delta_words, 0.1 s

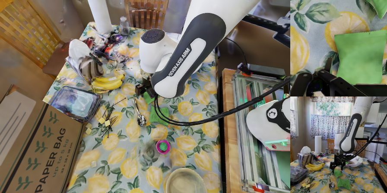R 26 611 336, 1 100 0, -86 1 -51, 88. Camera 638, 0 89 45, 100 -1 0

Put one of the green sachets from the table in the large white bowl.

R left 2 down 15 near 1 tipaway 0
